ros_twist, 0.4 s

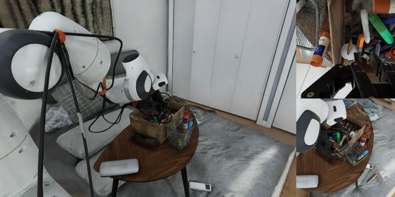R 600 37 125, 46 -10 -88, -2 99 -13, 26. Camera -38 -365 586, 71 54 -46, 59 -81 -5

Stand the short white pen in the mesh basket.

twist: {linear: {x: -0.002, y: -0.001, z: -0.113}, angular: {x: 0.00, y: -0.01, z: -0.01}}
gripper: {position: 0.026}
